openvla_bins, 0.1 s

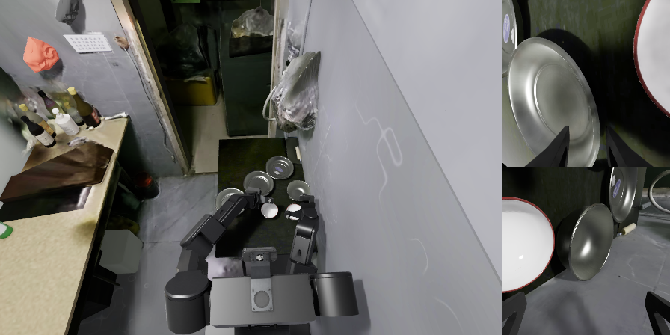R 252 177 1279, -2 -34 94, -3 -94 -34, 99. L 30 147 1385, 27 -3 96, -10 99 6, 30. Camera 1278, -1 -55 -83

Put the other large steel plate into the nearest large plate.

128 128 128 128 128 128 253 129 128 131 127 128 128 79
